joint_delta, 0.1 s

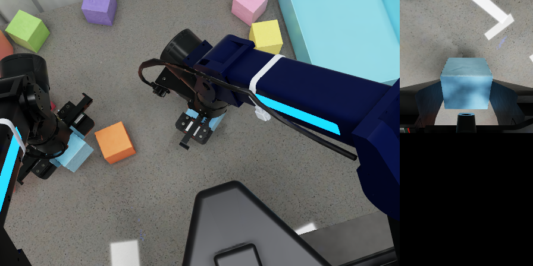R joints 29 126 89 -46 3 -11, 378 -37 110, 9 6 -99, -65 76 -1, 53. L joints -5 121 83 -51 1 -39, 385 215 124, 0 -1 -100, -57 82 -1, 48. Camera 152 46 860, 25 -8 -96, -30 -95 0

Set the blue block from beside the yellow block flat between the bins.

R522564594468507556459 L500500500500500500455
